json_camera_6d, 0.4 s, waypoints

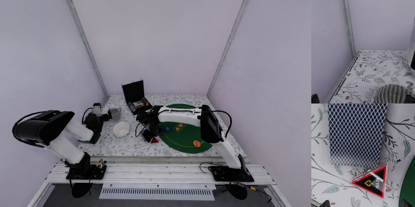R -19 231 650, -6 74 67, 77 -39 50, 79. L -406 54 738, -23 -60 77, 97 -8 22, 95. Camera 651, -1 -77 -64
{"right": {"position": [-0.019, 0.231, 0.650], "rotation": [-0.634, -0.550, 0.544, 0.771, -0.395, 0.499], "gripper": 0.079}, "left": {"position": [-0.406, 0.054, 0.738], "rotation": [0.069, -0.797, -0.600, 0.971, -0.083, 0.223], "gripper": 0.095}}

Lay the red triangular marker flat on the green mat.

{"right": {"position": [-0.014, 0.225, 0.647], "rotation": [-0.610, -0.554, 0.567, 0.792, -0.404, 0.458], "gripper": 0.080}, "left": {"position": [-0.406, 0.054, 0.738], "rotation": [0.069, -0.797, -0.600, 0.971, -0.083, 0.223], "gripper": 0.095}}
